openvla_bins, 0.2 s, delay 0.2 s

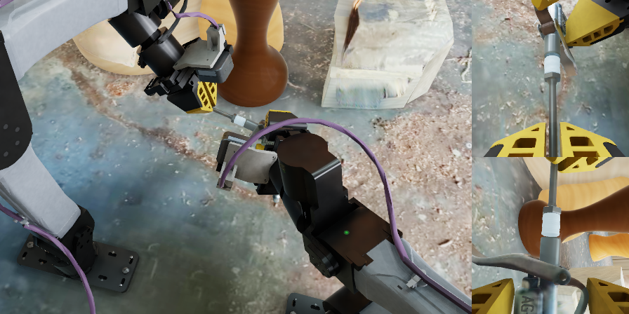R 48 -36 646, -28 -60 75, 24 -80 -55, 48. L -45 -85 657, 58 64 50, -37 76 -53, 5. Camera 708, 0 -50 -87

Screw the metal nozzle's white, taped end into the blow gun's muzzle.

128 128 128 128 128 128 82 130 128 128 128 129 128 0
